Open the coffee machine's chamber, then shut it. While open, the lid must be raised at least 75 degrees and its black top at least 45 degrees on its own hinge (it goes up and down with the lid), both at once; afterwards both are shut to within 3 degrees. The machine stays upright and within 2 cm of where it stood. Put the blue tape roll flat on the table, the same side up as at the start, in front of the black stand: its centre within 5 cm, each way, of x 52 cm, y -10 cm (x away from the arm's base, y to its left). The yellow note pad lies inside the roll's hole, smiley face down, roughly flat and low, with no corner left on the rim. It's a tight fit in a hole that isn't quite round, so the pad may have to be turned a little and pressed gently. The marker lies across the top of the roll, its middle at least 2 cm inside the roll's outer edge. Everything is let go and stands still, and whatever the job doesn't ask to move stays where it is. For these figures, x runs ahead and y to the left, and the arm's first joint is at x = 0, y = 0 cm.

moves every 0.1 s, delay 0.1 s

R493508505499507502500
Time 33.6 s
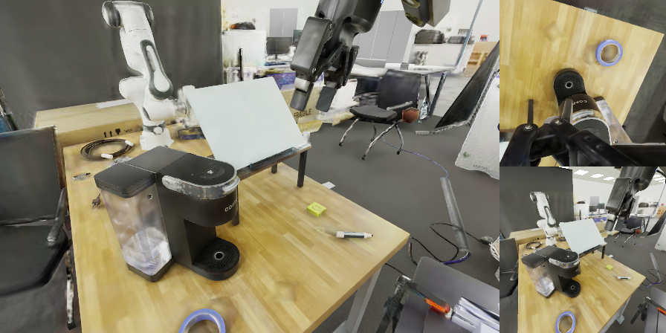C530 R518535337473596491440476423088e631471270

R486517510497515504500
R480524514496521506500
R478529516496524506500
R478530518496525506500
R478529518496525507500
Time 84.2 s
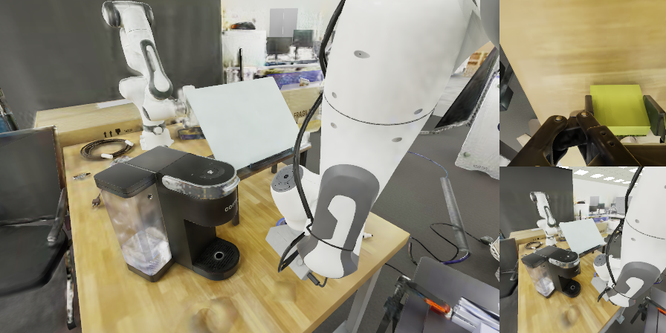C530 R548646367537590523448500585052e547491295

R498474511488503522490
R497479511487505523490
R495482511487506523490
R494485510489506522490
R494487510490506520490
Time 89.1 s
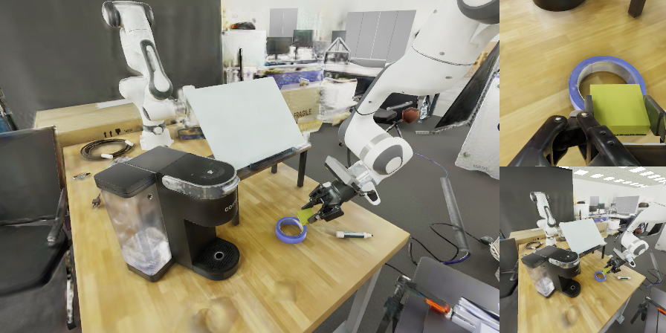C530 R540637398423563488484499599052e596492348

hold
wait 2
R491504499
R483508498
R483508498
R482512497
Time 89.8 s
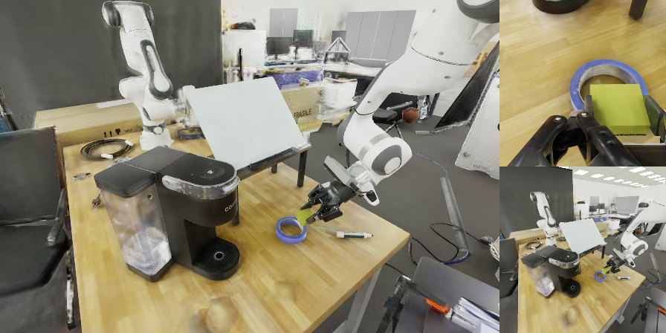C530 R538636397423563488484500599052e595492347

R483514499
R485516500
R488515501
R491516503
R493516505
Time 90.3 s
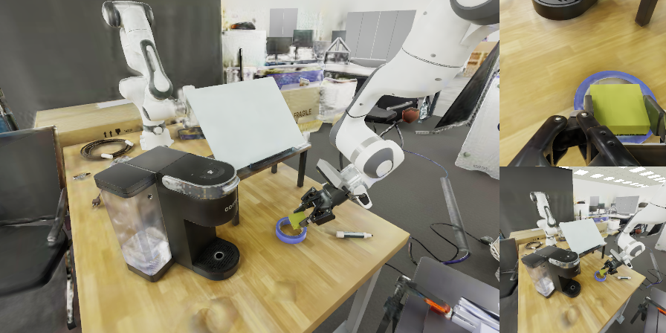C530 R533638395423563487484500599052e592493348

R494517506
R494518507
R493518508
R493519508
R493516508
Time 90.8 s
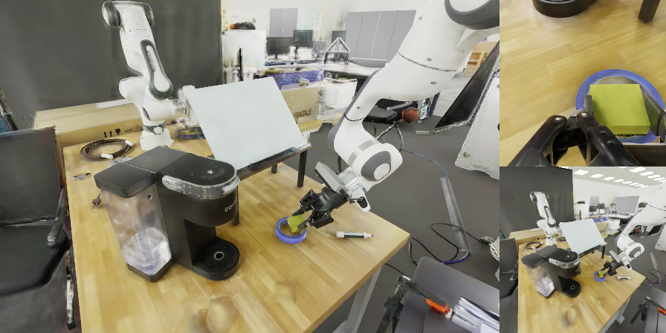C530 R532640394423563487484501599052e592494349

R494514507
R495512507
R496511508
R496510508
R496510508
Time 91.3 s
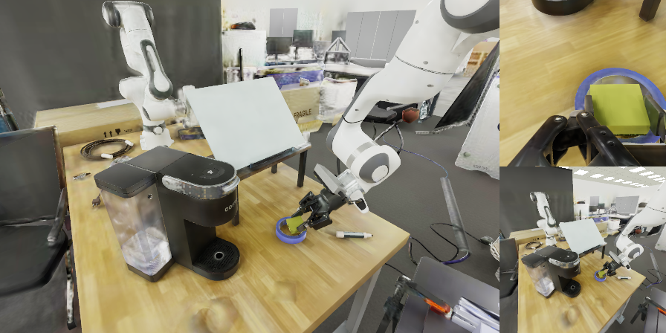C530 R531642394423563487484501599052e591495350

R496509506
R498507504
R499504503
R501501502
R502499501
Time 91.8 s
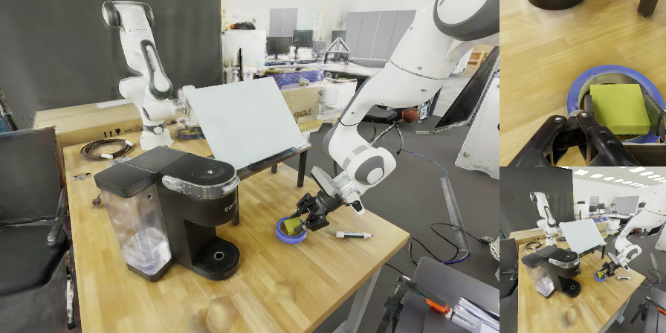C530 R530644396424563488484500599052e591498351

R502498500
R501498499
R501498498
R500498498
R500499498
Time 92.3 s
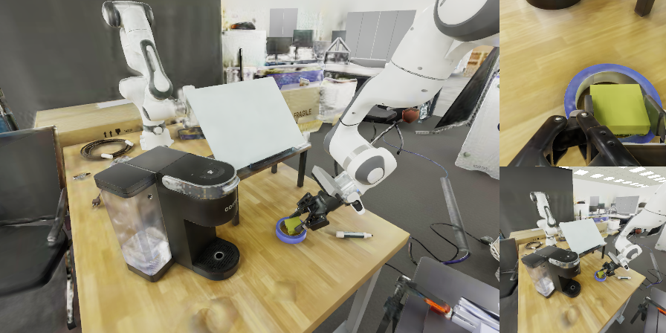C530 R530644396423563488484499599052e591498352

R500499498
R500499498
R500499498
R501499498
R501499498
R501499498
R501499498
R501499498
R501498499
R498499498
R495499498
R492499497
R490499498
R489500499
R489501500
R489501500
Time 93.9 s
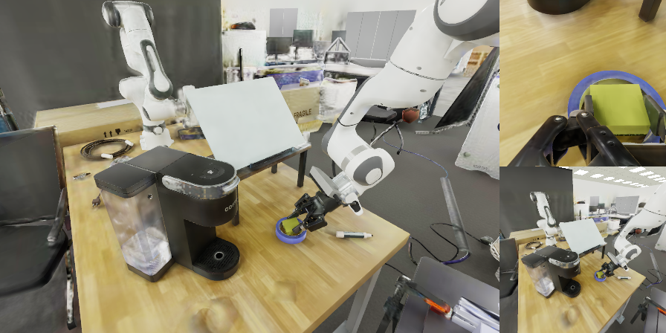C530 R528644395423562487483500599052e591498352

R488502500
R490502501
R493502502
R495502503500501500490
R496503503500501502490
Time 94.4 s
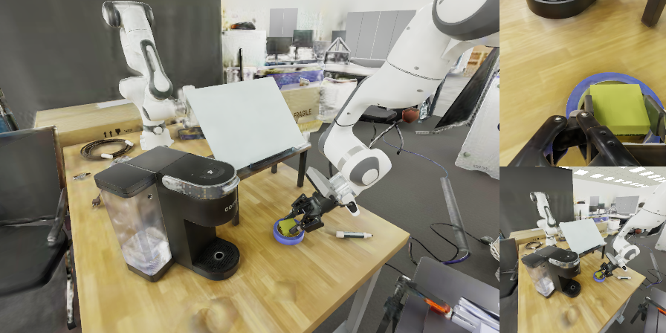C530 R525644394423563487483500599052e590498351

R497503503499501504490
R497504503499501506490
R497505502499500506490
R497506503499500506490
R497507504499500506490
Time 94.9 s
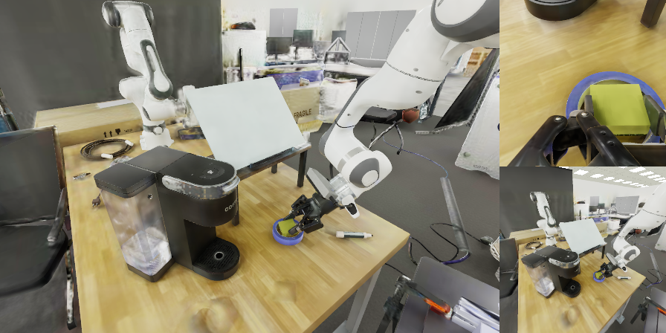C530 R525645394422561487484500599052e590499352

R497507505499500506490
R497506505500500505490
R497504505500500505490
R497504505500500504490
R497504505500500503490
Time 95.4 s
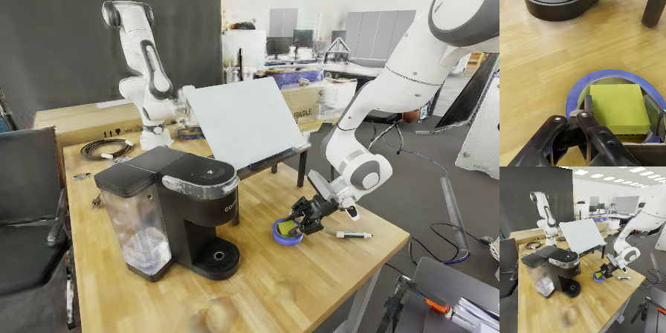C530 R525645394420559487484500599052e591500353

R497504505500500503490
R497504505500500503490
R498504505
R499504504
R500504503
R501505502
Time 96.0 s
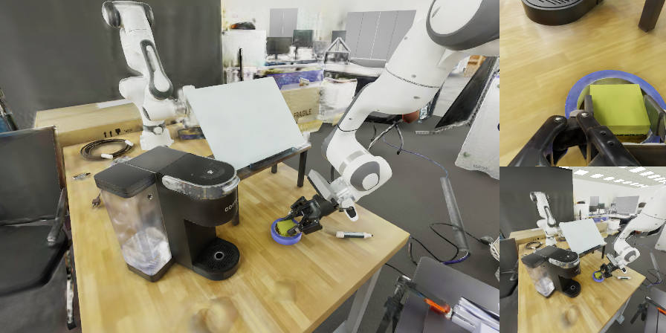C530 R524645395418556487484500599052e591502354

R501505501
R501505501
R502505501
R501502500
R501500500
R501500500500500498514
R501500500500500498506
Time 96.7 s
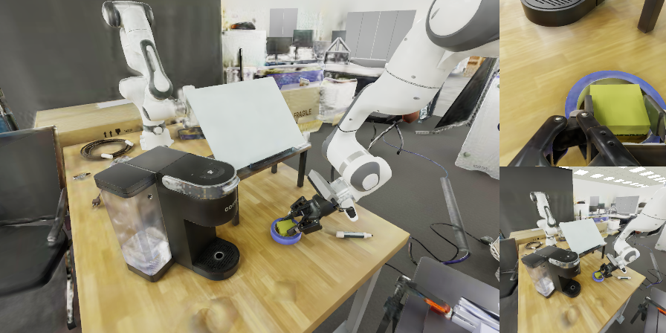C530 R524645395418556487484500599052e591502355

R501500500500500498506
R502502499
R503502498
R503501499
R503501499
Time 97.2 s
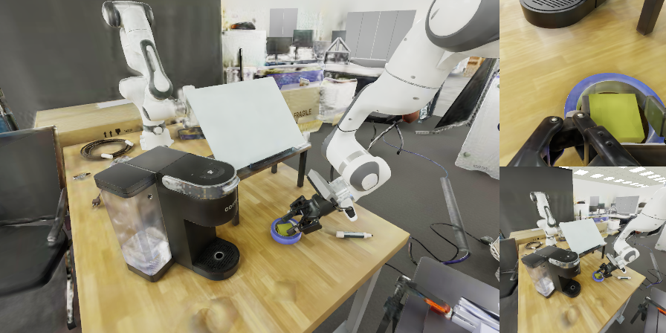C530 R523645395418555487484499599058e591502355

R503501499
R503501499
R503501499
R503501499
R503501499
R503501499
R503501499
R503501499
R503501499
R503501499
R503501499
R503493499
R503485499
R504478498
R503470496
R515469493499501492530
R527470489499502486530
R540474486499503480526
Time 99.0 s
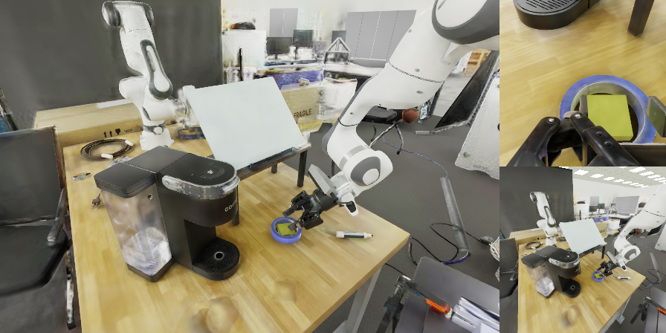C530 R526642398420559490487499599066e591498352

R546476483499503476517
R535479483499502482507
R536480482499502481500
R540483482499503480500
R533486483499502484500
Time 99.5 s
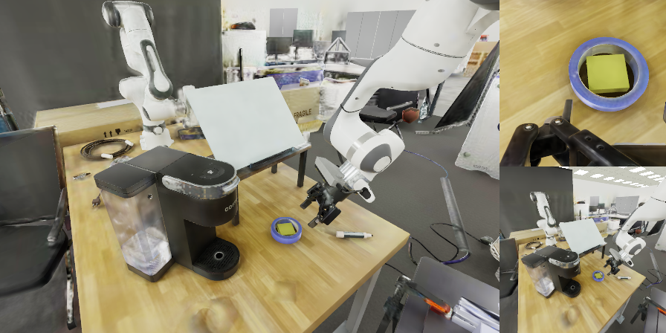C530 R540638397437578494492501600087e590488342

R535484484499503482500
R540485484499504480500
R532486485499503484500
R534484484499503483500
R539485484499504481500
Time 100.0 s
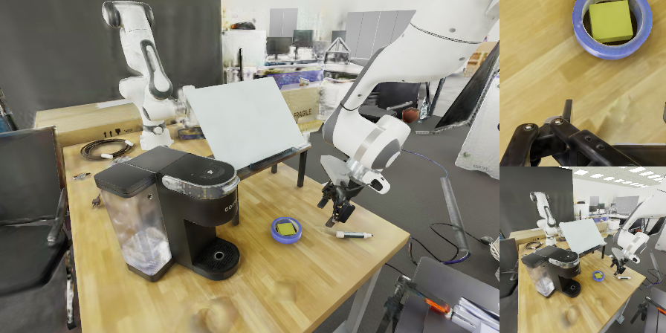C530 R554637395458590497497501600087e588482335

R532486486499503484500
R531486485499503484500
R531487485499503485500
R531488485499504485500
R521489485499503490500
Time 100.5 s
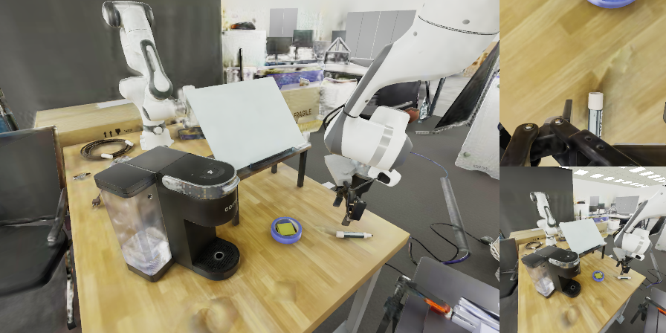C530 R567636394479598499502501600087e586479329

R518489486499502491500
R516490487499502492500
R516490487499502492500
R514491487499502493500
R512491487499501494500
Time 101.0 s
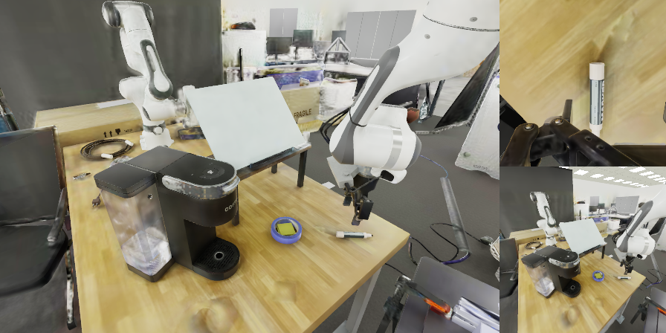C530 R574635394492600500505500600087e585478326

R511491487499501495500
R510491487499501496500
R510492488499501496500
R508492488499501497500
R505492488
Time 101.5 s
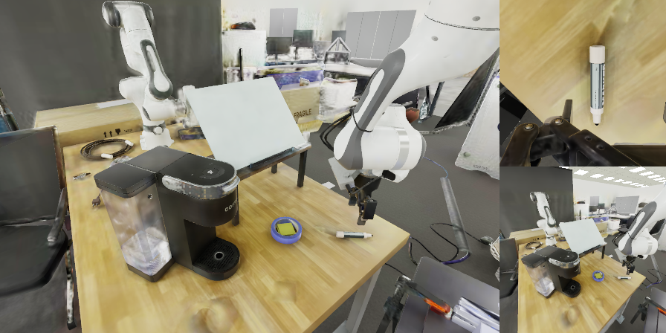C530 R578634393499600500507500600087e584477325

R502493488
R501493489
R500493489
R501493489
R500493490
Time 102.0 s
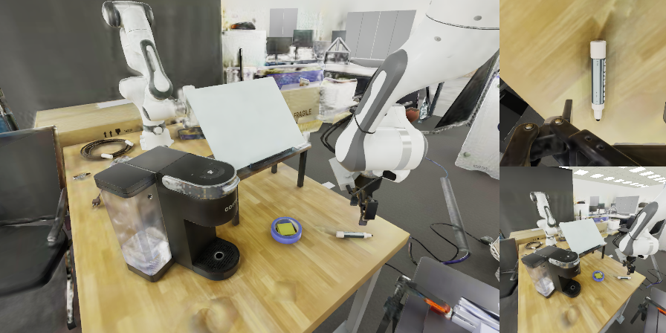C530 R579634392501600500507500600087e584477324

R500494492
R499496495
R499499497
hold
hold
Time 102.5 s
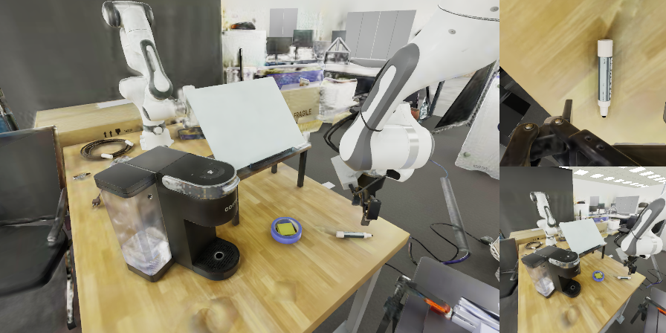C530 R579632390500600500507500600087e586475322

R500502501
R500502502
R500502502
R500501503
R500501503
R500501503
R500501503
R500502502
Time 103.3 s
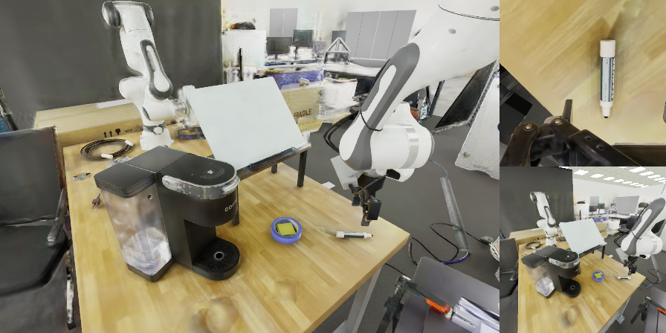C530 R579632390500600499507501600087e586475322

R501502502
R501502501
R501502501
hold
hold
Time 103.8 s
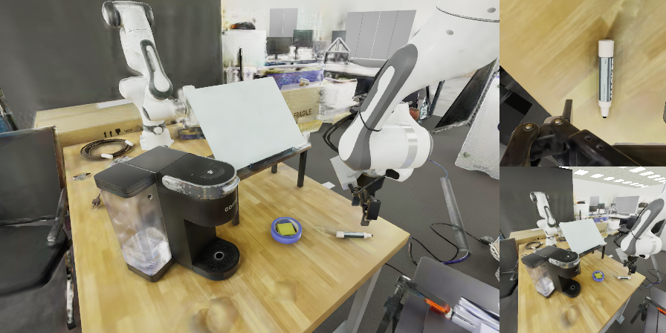C530 R579632390500600499507501600087e585475322

hold
hold
hold
R499513499500499500460
R499525499500499500460
R499526499500498500464
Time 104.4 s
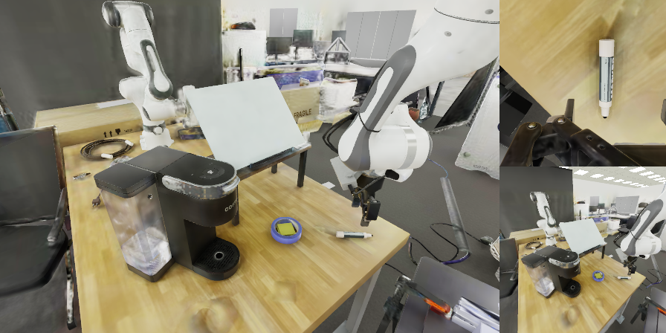C530 R579633390500600499507501600079e584476323

R500530502501498500475
R501530504502498500485
R501527504502498500495
R501521504
R501517505
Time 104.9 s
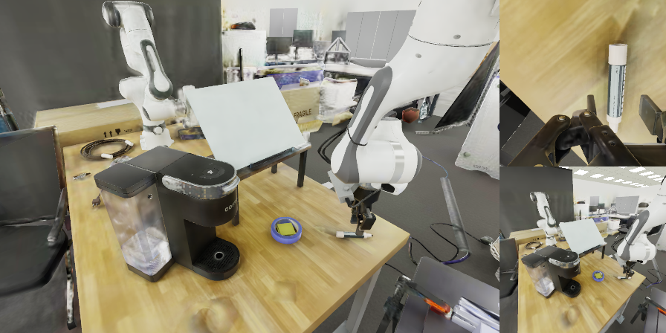C530 R579643389501600497506503600048e581481330

R500514505503499501500
R500511505503499501500
R500511504
R501510504
R501511503
